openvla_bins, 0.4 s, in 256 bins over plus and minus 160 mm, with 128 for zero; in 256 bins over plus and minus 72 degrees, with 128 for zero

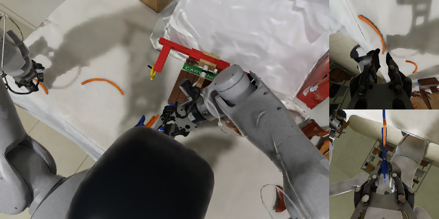R -15 54 1008, -75 40 53, 62 71 34, 16. L -410 -91 1219, 0 23 97, 74 -65 16, 14. Camera 1221, 0 -23 -97

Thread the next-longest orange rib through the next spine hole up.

128 128 128 128 128 128 0 130 135 156 128 128 128 31
